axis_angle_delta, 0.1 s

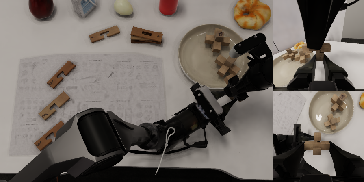R 315 -220 138, 16 25 -96, 55 -83 -12, 69. L 305 -214 79, 56 -82 -11, -83 -56 -9, 19. Camera -1 26 859, 37 0 -93, 4 -100 1

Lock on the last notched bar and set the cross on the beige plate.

right position: -0.3 0.1 -1.4; rotation: -0.08 0.96 -0.28 0.8; gripper: 5.6
left position: -0.2 -0.1 0.1; rotation: -0.51 -0.43 -0.74 0.9; gripper: 0.6
